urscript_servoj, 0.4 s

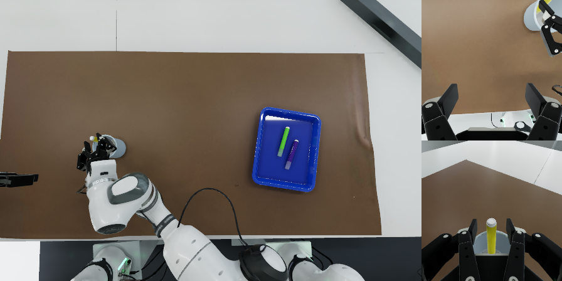R joints 70 57 -22 -60 -52 162 76, 521 382 140, 75 45 -48, 54 -84 7, 50. L joints 23 -28 -10 -132 -5 106 24, 402 515 261, 0 0 -100, -9 -100 0, 86. Camera 442 -23 870, 10 -3 -99, -1 -100 3
servoj([1.2181, 0.9973, -0.3915, -1.0412, -0.9032, 2.8228, 1.3270]) # right
rq_move(108) # right
servoj([0.4026, -0.4859, -0.1693, -2.3027, -0.0924, 1.8482, 0.4181]) # left
rq_move(5) # left

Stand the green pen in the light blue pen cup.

servoj([1.1676, 0.8534, -0.2428, -1.0960, -0.7956, 2.6978, 1.1034]) # right
rq_move(4) # left
